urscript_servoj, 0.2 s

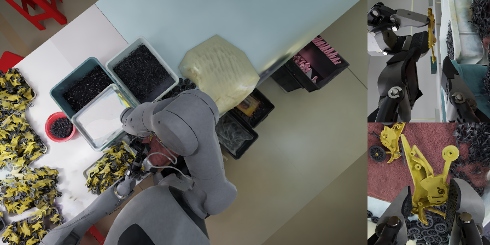R joints -127 77 111 -112 -10 -36 15, 320 -153 159, -14 9 -99, 94 33 -11, 37. L joints 31 -52 24 -109 145 28 -28, 273 -74 153, 41 -91 -2, 1 3 -100, 20. Camera 206 -293 930, 4 -3 -100, -64 -77 0
servoj([-2.2163, 1.3436, 1.9362, -1.9536, -0.1711, -0.6314, 0.2558]) # right
rq_move(176) # right
servoj([0.5487, -0.9042, 0.4199, -1.8985, 2.5249, 0.4901, -0.4850]) # left
rq_move(212) # left

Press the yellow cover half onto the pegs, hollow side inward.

servoj([-2.2145, 1.3422, 1.9362, -1.9542, -0.1714, -0.6315, 0.2527]) # right
rq_move(255) # right
servoj([0.5496, -0.9241, 0.4121, -1.8822, 2.5203, 0.4772, -0.4936]) # left
rq_move(210) # left
